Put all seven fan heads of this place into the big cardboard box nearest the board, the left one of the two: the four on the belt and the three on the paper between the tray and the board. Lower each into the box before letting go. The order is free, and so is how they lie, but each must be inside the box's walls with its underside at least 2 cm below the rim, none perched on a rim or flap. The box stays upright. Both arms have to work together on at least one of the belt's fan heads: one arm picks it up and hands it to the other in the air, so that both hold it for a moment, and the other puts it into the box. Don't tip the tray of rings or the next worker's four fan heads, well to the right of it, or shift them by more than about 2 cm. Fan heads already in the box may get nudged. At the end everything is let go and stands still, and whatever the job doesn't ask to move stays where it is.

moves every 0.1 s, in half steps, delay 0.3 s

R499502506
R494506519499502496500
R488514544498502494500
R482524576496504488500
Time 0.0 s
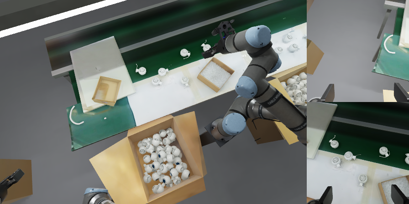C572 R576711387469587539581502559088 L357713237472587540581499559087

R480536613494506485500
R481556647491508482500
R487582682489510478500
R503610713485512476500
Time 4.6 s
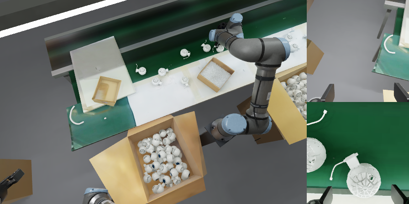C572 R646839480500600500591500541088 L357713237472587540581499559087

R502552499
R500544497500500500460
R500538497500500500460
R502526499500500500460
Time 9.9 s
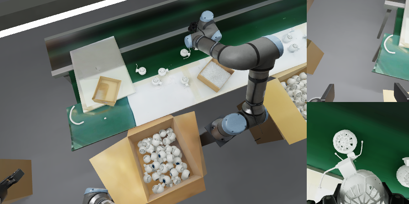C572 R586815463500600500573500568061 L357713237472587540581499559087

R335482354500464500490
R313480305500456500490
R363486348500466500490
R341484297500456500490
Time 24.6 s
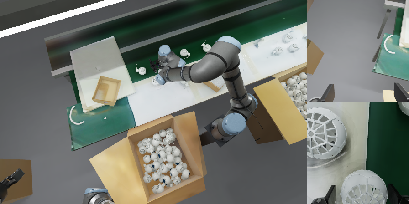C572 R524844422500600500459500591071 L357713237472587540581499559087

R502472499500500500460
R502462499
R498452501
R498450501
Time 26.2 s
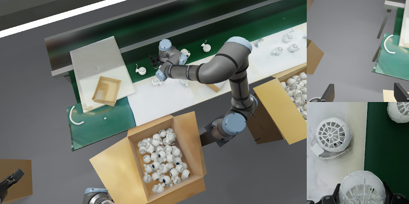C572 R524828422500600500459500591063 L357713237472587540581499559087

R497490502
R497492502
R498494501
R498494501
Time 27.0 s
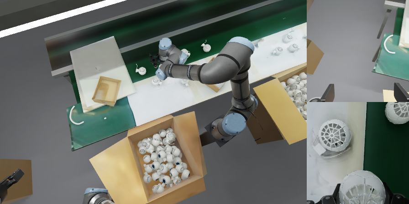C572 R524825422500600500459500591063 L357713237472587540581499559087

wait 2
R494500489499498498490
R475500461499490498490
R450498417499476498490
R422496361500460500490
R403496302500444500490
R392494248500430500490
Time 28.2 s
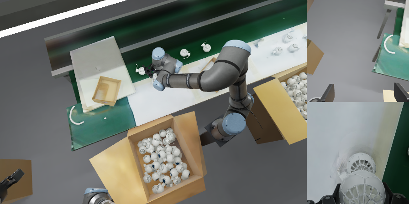C572 R512824400500600500440500580063 L357713237472587540581499559087

R471498243500428500490
R495498221500420500490
R503500275500436500490
R524502256500426500490
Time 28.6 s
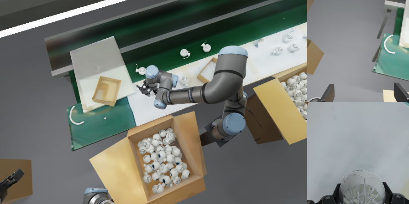C572 R503823371501600500420501560063 L357713237472587540581499559087

R546502252500422500490
R543502305500438500490
R561504299500432500490
R575506308500430500490
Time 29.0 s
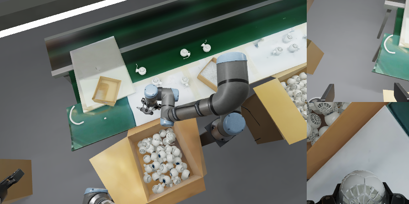C572 R503823341501600500406501534063 L357713237472587540581499559087

R588506311500428500490
R591508328500432500490
R584506359500442500490
R567506399500456500490
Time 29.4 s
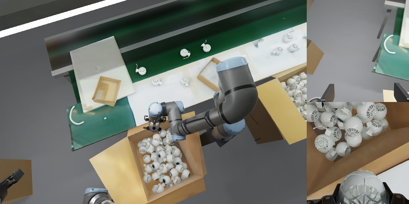C572 R509823315501600500400501506063 L357713237472587540581499559087

R547504437500472500490
R528504464500482500490
R517502482500490500490
R508502491
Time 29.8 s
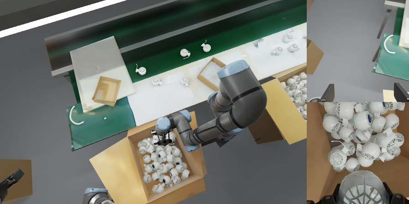C572 R519824297501600500402501481063 L357713237472587540581499559087

R505502496
hold
hold
hold
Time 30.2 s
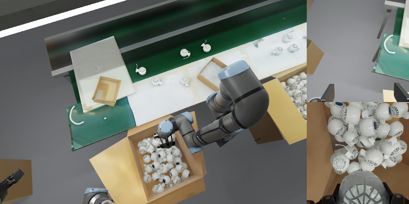C572 R521824294501600500403501475063 L357713237472587540581499559087

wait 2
R498508497
R493530488
R492562473
R491600459
R496636445
R505664441
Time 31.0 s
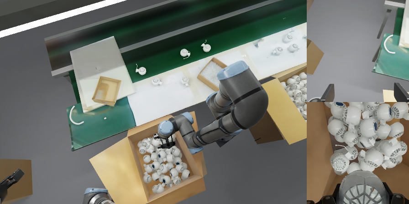C572 R521825293500600500403500475063 L357713237472587540581499559087

R520684440
R533690445
R548686454
R553668465
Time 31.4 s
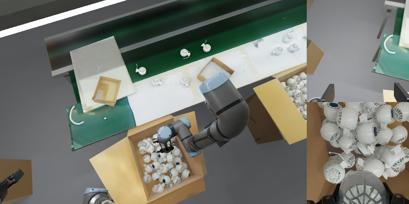C572 R521840287500600500403500475063 L357713237472587540581499559087

R555642476
R546604485
R532568493
R520540497
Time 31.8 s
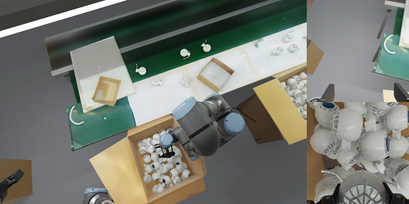C572 R525862281500600500403500475063 L357713237472587540581499559087

R512520499
R506510501
R503506500
hold
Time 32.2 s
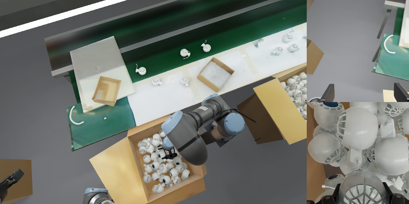C572 R529872280500600500403500475063 L357713237472587540581499559087

hold
hold
hold
R499498498500502500525
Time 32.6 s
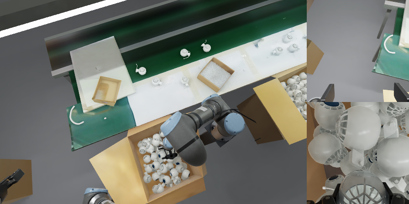C572 R530873280500600500403500475063 L357713237472587540581499559087

R499496498500500500525
R499496498500500500525
R499496498500500500525
R499496498501500502525
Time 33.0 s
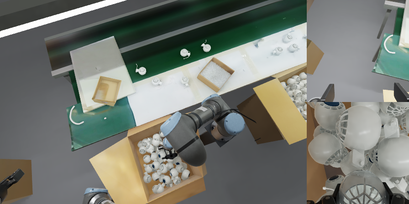C572 R530873280501600500403501475063 L357713237472587540581499559087

R499498498501500502509
hold
hold
hold
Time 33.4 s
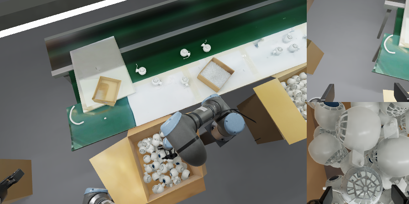C572 R530873280501600500403501475088 L357713237472587540581499559087

hold
hold
R495490504
R483464508
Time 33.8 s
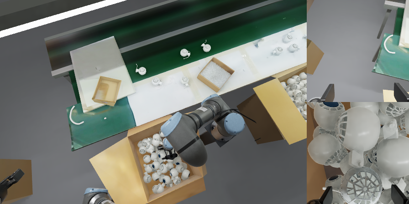C572 R530872280500600501403500475088 L357713237472587540581499559087

R469424519
R458380534
R455342549
R460316563
R473310573
R485326574
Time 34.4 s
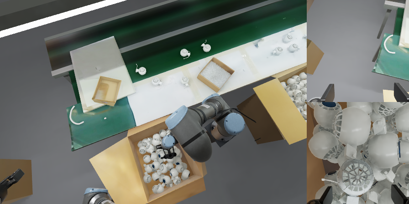C572 R526865281500600501403500475088 L357713237472587540581499559087

R497362562
R504408545
R505446529
R505472516
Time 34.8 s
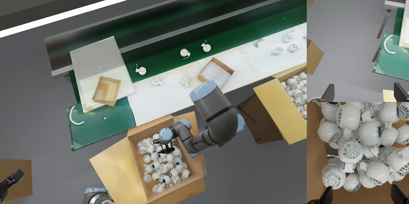C572 R522843289500600501403500475088 L357713237472587540581499559087

R502488509
R502494506
hold
hold
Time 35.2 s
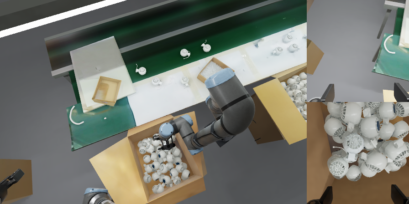C572 R522834293500600501403500475088 L357713237472587540581499559087

hold
hold
hold
hold
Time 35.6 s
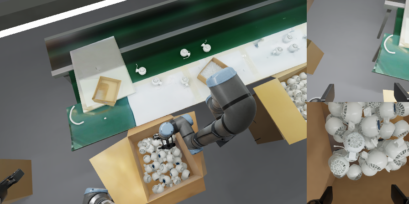C572 R523833294500600501403500475088 L357713237472587540581499559087

R496500501
R487500512497498500500
R475500529497496500500
R459500551499492498500
R443500578500490500500
R430498606500486500500
R421498635500484500500
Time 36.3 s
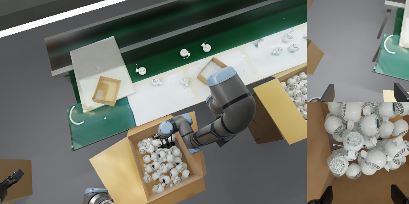C572 R521833295500600500403500474088 L357713237472587540581499559087

R417496663500482500500
R421496690500480500500
R427496715500478500500
R438494737500478500500
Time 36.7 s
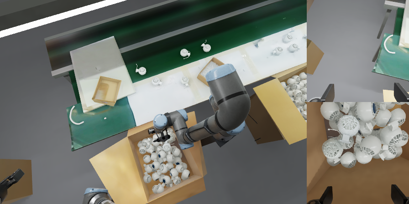C572 R513833307500600500405500469088 L357713237472587540581499559087

R453494756500478500500
R471496700500482500500
R486496706502482499500
R500496713502482499500
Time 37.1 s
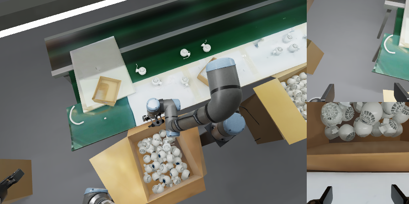C572 R504832331500600500408500461088 L357713237472587540581499559087

R514496730502482499500
R529496741500482500500
R542496734500482500500
R551498717500484500500
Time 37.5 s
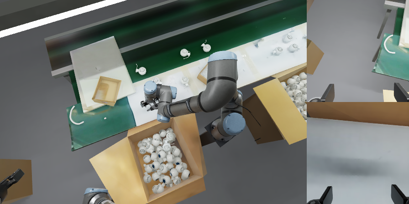C572 R501831357500600500411500454088 L357713237472587540581499559087

R552498689500486500500
R550498653500488500500
R539500611500490500500
R527500570500494500500
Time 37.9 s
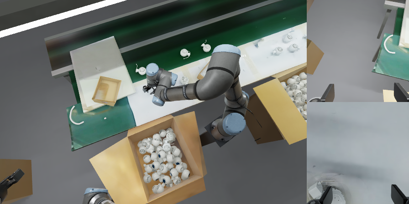C572 R505831385500600500415500448088 L357713237472587540581499559087

R517502540
R510502520
R504502509
R502502503
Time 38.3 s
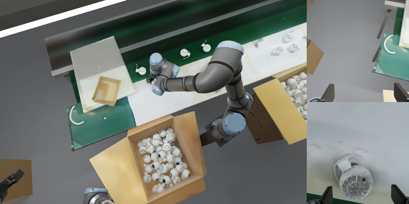C572 R510830400500600500417500444088 L357713237472587540581499559087

hold
hold
hold
hold
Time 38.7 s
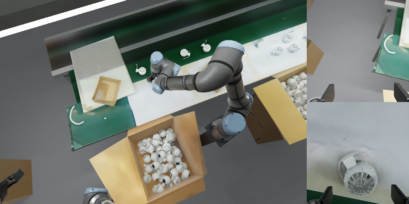C572 R510831402500600500417500444088 L357713237472587540581499559087

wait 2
R498512501
R498524504
R496534505
R496540505
R496544505
R498546504
R500546503
R500544503
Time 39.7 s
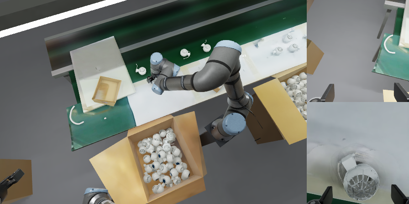C572 R510834402500600500417500444088 L357713237472587540581499559087

R500536503
R500528500
R500522500
R500518500500500500460
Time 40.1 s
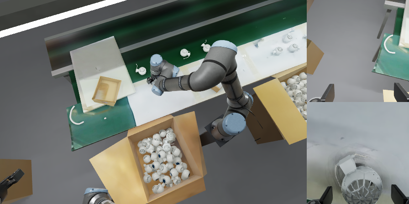C572 R510840403500600500417500444088 L357713237472587540581499559087

R500516500500500500460
R500512500500500500460
R500508500
R500504500500500500460
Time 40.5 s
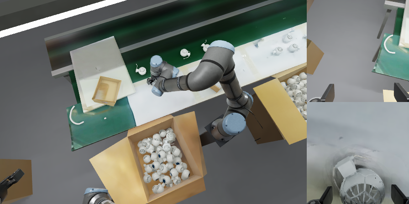C572 R510843403500600500417500444088 L357713237472587540581499559087

R500502500500500500460
R502484499500500500460
R502472499500500500460
R502462499
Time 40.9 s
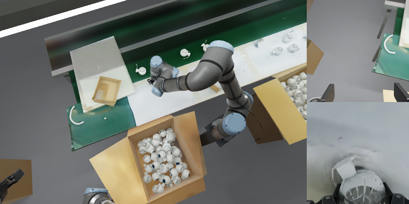C572 R510844403500600500417500444063 L357713237472587540581499559087

R500452500
R500450500
R500450500
R500460500
